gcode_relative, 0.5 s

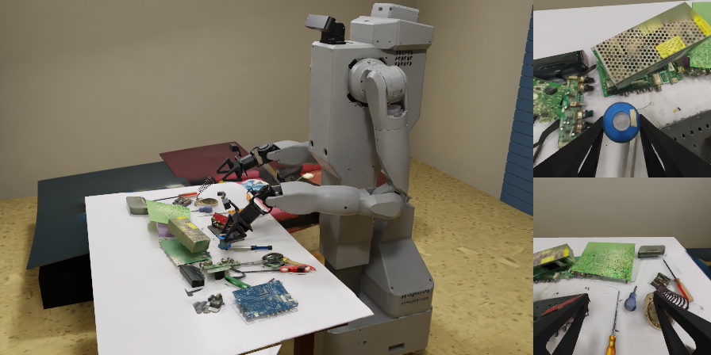R 451 -248 169, 94 -1 -34, -2 -100 -1, 89. L 542 103 68, 74 -11 -67, -14 -99 0, 46. Camera 991 1686 888, -33 -88 -34, -93 36 0

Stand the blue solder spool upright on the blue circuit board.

T1 G91 G1 X1.5 Y-0.6 Z-3.9 A-0.1 B0.9 C-0.9 S89.2
T2 G91 G1 X-5.8 Y54.8 Z33.3 A-1.4 B-2.0 C-1.4 S34.5
